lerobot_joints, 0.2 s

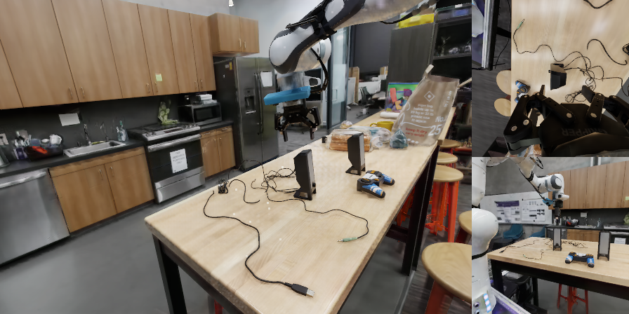R joints 9 10 -13 -101 -1 106 65, 582 -37 202, -12 -5 -99, 91 38 -13, 88. Camera 62 558 399, 80 -52 -30, -56 -82 -8
{"j1.pos": 9.4, "j2.pos": 9.8, "j3.pos": -12.6, "j4.pos": -101.4, "j5.pos": -1.2, "j6.pos": 105.8, "j7.pos": 64.6, "grip.pos": 100}

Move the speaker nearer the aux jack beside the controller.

{"j1.pos": 9.6, "j2.pos": 9.7, "j3.pos": -12.8, "j4.pos": -102.9, "j5.pos": -1.2, "j6.pos": 107.4, "j7.pos": 64.5, "grip.pos": 100}
